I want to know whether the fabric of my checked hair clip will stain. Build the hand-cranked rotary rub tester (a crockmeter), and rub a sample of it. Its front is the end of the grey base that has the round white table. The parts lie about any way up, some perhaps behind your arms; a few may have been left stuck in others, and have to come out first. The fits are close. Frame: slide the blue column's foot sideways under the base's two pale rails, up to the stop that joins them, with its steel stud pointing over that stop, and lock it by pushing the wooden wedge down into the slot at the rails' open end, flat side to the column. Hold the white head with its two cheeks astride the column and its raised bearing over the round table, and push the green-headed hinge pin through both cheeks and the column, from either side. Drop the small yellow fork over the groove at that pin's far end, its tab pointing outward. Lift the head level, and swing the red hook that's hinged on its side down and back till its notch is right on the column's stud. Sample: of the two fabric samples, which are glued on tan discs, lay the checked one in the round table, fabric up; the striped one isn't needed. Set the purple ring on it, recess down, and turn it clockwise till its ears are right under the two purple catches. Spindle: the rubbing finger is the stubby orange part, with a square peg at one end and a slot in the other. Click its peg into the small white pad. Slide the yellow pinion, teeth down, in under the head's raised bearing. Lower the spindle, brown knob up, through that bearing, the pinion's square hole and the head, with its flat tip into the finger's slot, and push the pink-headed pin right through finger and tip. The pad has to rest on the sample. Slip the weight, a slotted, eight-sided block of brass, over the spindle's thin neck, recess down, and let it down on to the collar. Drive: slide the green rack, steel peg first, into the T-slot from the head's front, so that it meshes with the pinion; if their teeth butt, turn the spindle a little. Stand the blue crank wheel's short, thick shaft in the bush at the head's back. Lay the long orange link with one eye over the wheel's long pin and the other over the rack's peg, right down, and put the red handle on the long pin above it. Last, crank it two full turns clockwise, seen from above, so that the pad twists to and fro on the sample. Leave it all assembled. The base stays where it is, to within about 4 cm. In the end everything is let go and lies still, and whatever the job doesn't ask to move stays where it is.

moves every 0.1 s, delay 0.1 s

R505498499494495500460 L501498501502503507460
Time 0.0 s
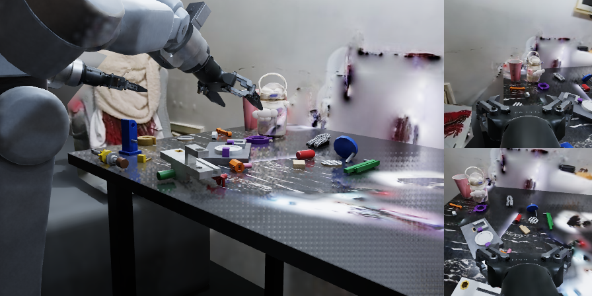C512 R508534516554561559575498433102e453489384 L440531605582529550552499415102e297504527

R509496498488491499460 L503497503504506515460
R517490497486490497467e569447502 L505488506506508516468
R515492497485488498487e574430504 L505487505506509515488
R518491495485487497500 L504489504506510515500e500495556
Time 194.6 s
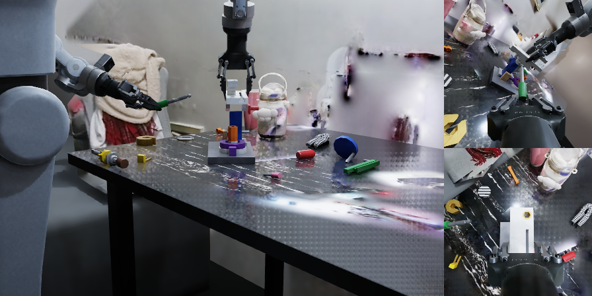C512 R504537577499596526600501501054e495406489 L454541584588528461489433426019e322457615

R500500500499500501490
R500502501
R501505501
R500507500
R500508500
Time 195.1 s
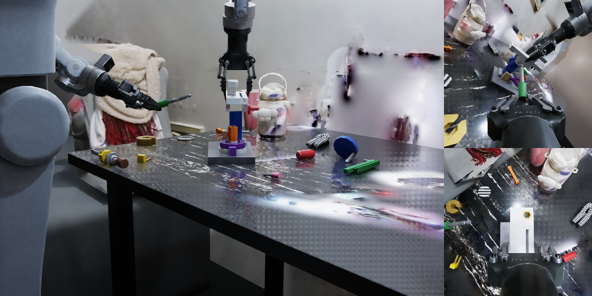C512 R504538577498597526600502501054e495406489 L454541584588528461489433426019e322457615

R500508500
R500509499
R500508499
R500508499
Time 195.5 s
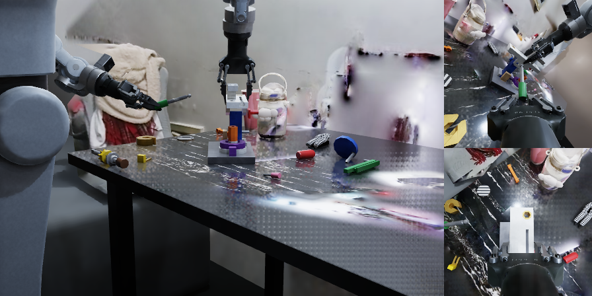C512 R504540577498597526600502501054e496408490 L454541584588528461489433426019e322457615

R500509500
R500509499
R500508499
R500505500
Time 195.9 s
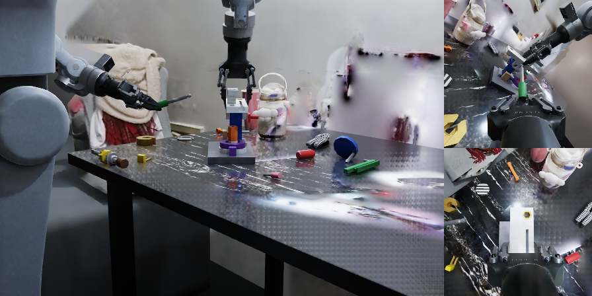C512 R504543577498597526600502501054e496410491 L454541584588528461489433426019e322457615

R500503500
hold
hold
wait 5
L510502497504501505490
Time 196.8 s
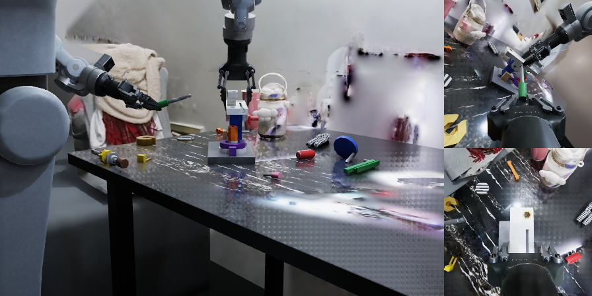C512 R504544577498597526600502501054e496410491 L454541584588528461489433426019e322457615

L520505494507502511490
L526500488508504511490
L525501488508505511490
L523502490507505511490
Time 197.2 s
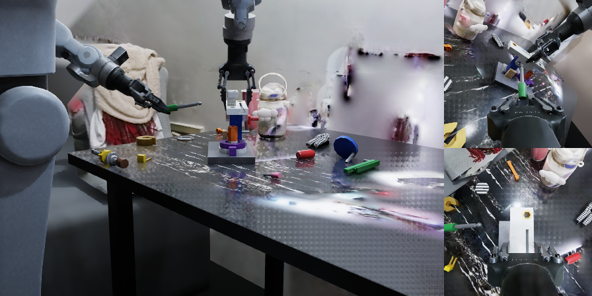C512 R505544577498597525600502501054e496410491 L463544582579548462497441420019e327458617

L521500492506504509490
L515500493505502507490
L511503496503501503490
L509504497
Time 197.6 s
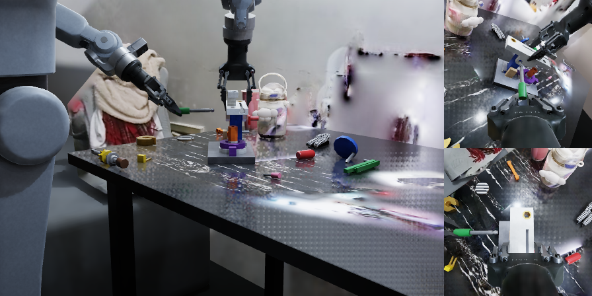C512 R505544577498597525600502501054e496410491 L469545580573557463500446416019e334459619

L507507500
L505507501500500501490
L504507500
L504506501501500502490
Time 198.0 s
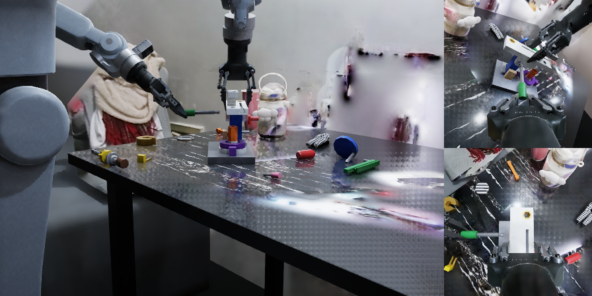C512 R505544577498597525600502501054e496410491 L472546579573558463499446416019e337461619

L505506500
L504504500
L501503501
L499502501
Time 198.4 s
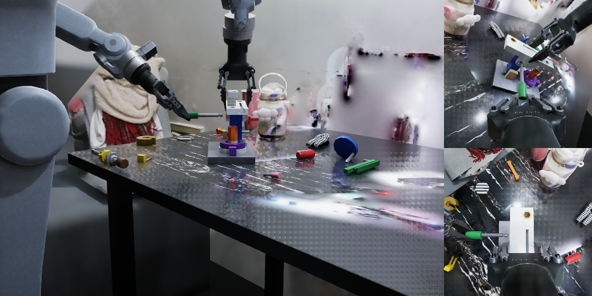C512 R505544577498597525600502501054e496410491 L474548579572559463500447415019e340462620

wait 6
R500501500
R500502499500499499490
hold
hold
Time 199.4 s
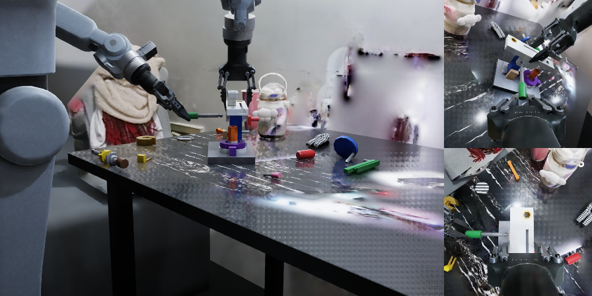C512 R505544577498597526600501502054e496410491 L474548580572559463500447415019e340462620

hold
hold
hold
R500499501
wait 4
L502501499
L505502498
L506502498500499499490
L504501501
hold
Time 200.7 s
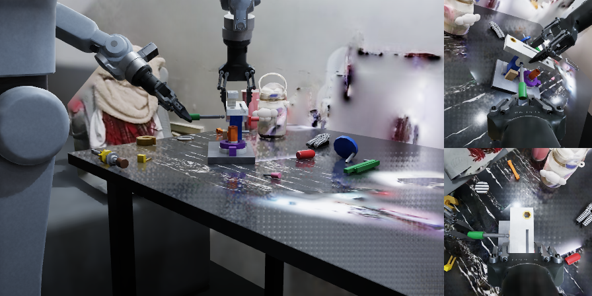C512 R505544577498597525600501502054e496410492 L475549579572559464500447415019e341463620

hold
hold
hold
L502499501
L502499501
L502498501
L501498501
L501499501
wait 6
L502499500
L504499500
L505499500
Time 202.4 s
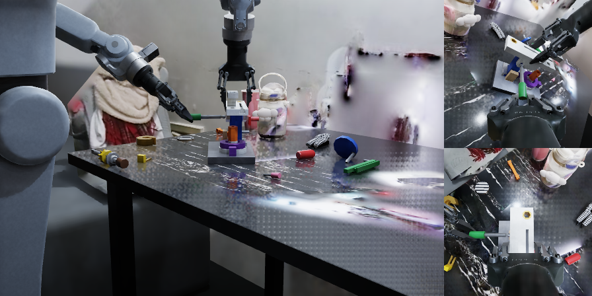C512 R504544577498597525600501502054e496410492 L476549579573558464500447415019e341463620

L505500501
L507500501
L509500500
L509500500
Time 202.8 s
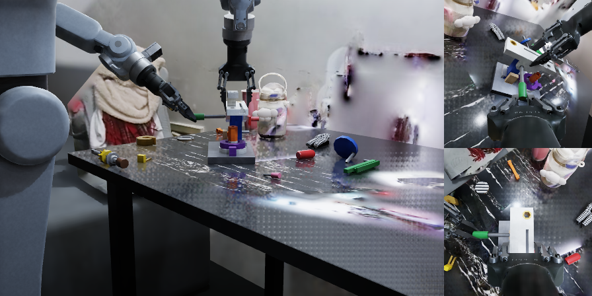C512 R505544577498597525600501502054e496410492 L479549579573558464500447415019e343464620

L509500501
L509500501
L509500500
L509500500
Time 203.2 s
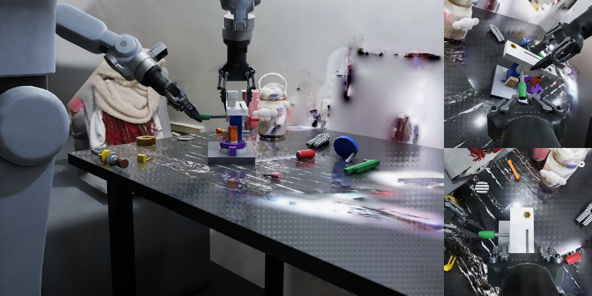C512 R505544577498597525600501502054e496410492 L483549579573558464500447415019e347465620

L509500500
L509500500
L509500500
L510500500
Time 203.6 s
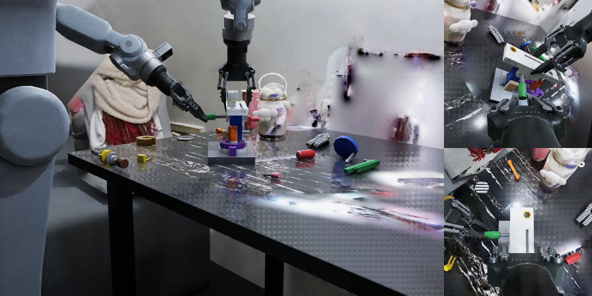C512 R505544577498597525600501502054e496410492 L486549579573558464500447415019e350466620

L509500500
L509500500
L509500500
L509500500
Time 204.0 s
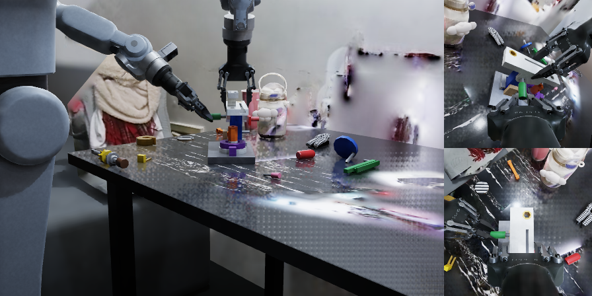C512 R505544577498597525600501502054e496410492 L491549579573558464501447415019e353467620

L505500500
L505500500
L506500500
L508500500
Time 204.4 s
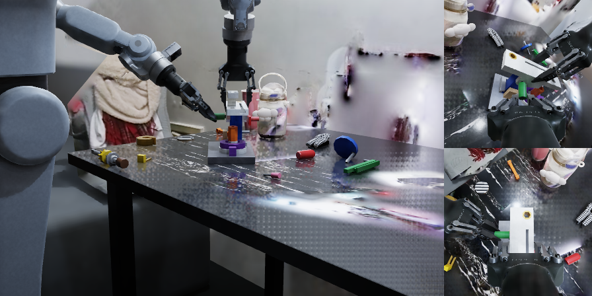C512 R505544577498597525600501502054e496410492 L493549579573558464500447415019e355468620

L507500500
L505501500
R497500500 L503501500
R496500500 L502501500
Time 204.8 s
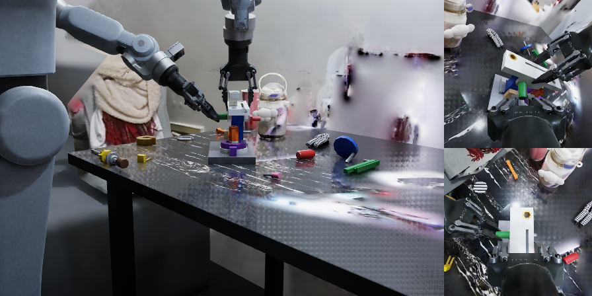C512 R506544577499597525600500502054e496410491 L494549579572559464500447415019e357468620

R496500500 L502500500
R496500500 L502500500
R496500500 L502501500
R496500500 L502501500
R496500500 L502500500
R496500500 L502500500500500500516
R496500500 L502501500500500500516
R497500500 L502500500500500500513
hold
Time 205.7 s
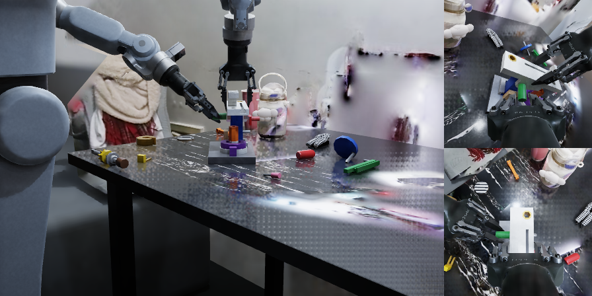C512 R505544577499597526600501502054e496410491 L495549579572559463500447415033e357468620

hold
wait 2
L488491506
L476481512
L481477507494495498500
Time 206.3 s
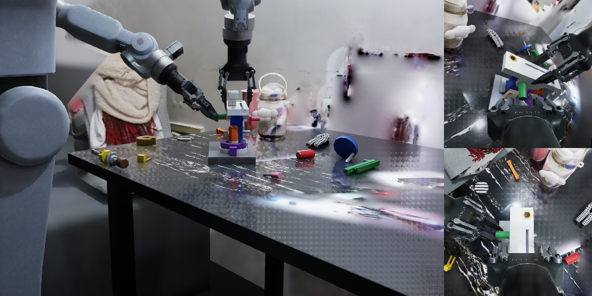C512 R505544577499597526600501502054e496410491 L492547581572559464501447415033e355467620

L492478494489491496500
L496487487487491496500
L498490488486491496500
L499492488486491496500
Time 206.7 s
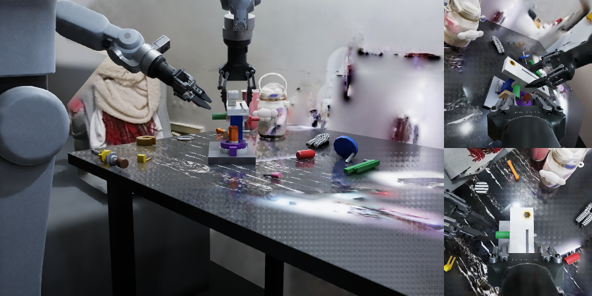C512 R505544577499597526600501502054e496410491 L489539581580549465508434425033e346466620

L499493489486492495500
L499495488486492495500
L499498490485492496500
L500499488485493495500
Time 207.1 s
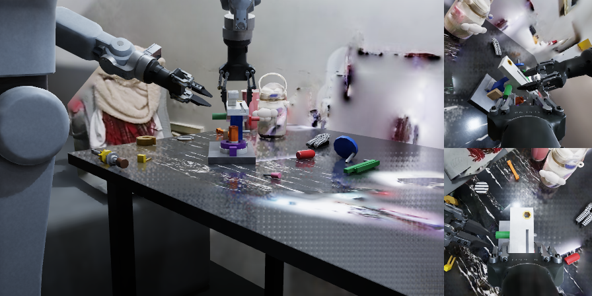C512 R505544577499597526600501502054e496410491 L489536577587536467511419442033e342470618

L500500490485493495500e495519491
L499503490484494496500e495521490
L500503492484494495500
L501505492485494495500
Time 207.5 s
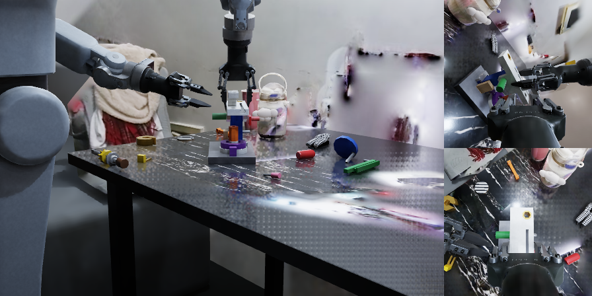C512 R505544577499597526600501502054e496410491 L490534572593519469508406466033e341478614

L500508492485494496500
L500509492484495495500
L500511492484496495500
L500510497491497498500
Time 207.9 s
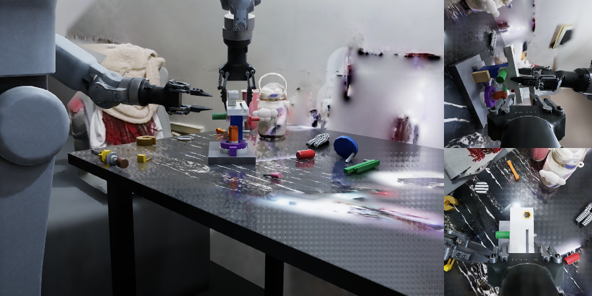C512 R505544577499597526600501502054e496410491 L490536569596507472503401487033e342484611

L502507499496499499500
L505503499496499498500
L505506496496499499500
L505506496496499499500
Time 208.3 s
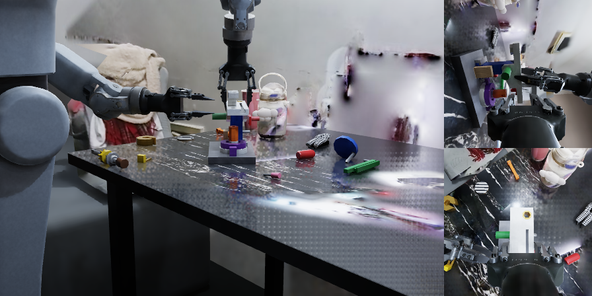C512 R505544577499597526600501502054e496410491 L491538568596502473501400495033e344489608

L505504497496499499500
L505505497496499499500
L503504498
L501503499
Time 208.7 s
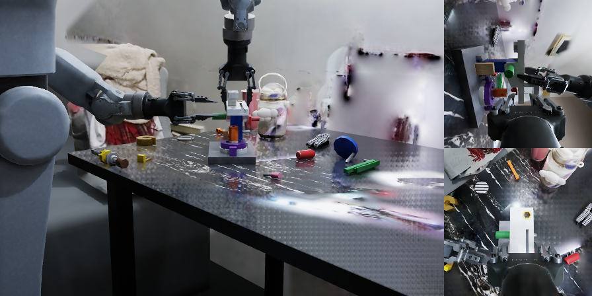C512 R505544577499597526600501502054e496410491 L494539566597499475499400500033e346492606

hold
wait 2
L507501498
L514501496500500502500
L515499496
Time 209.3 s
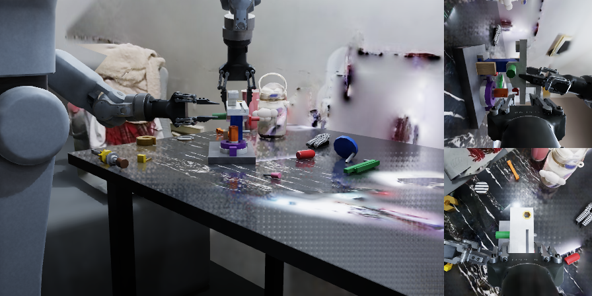C512 R505544577499597526600501502054e496410491 L496541565597500475500400501033e348494605

L513497498
L510500498
L509500499
L508500500
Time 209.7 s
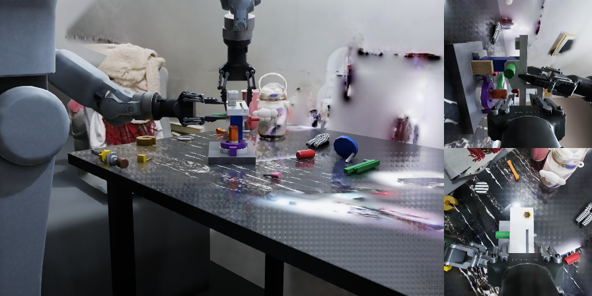C512 R505544577499597526600501502054e496410491 L500540564597500474500400501033e351495605

L506500500
L506500500
L507500500
L507499500
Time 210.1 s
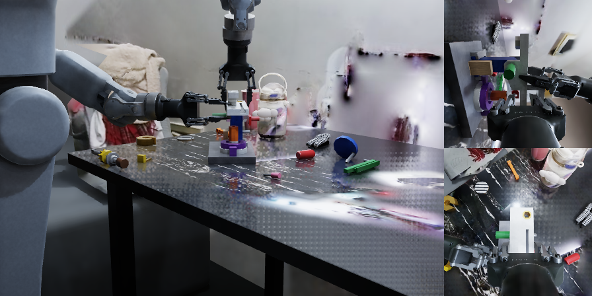C512 R505544577499597526600501502054e496410491 L503540563597500475500400501033e353496604

L504500500500500500466
L501500500500500500466
L500500501500500500478
L500501501501500500485
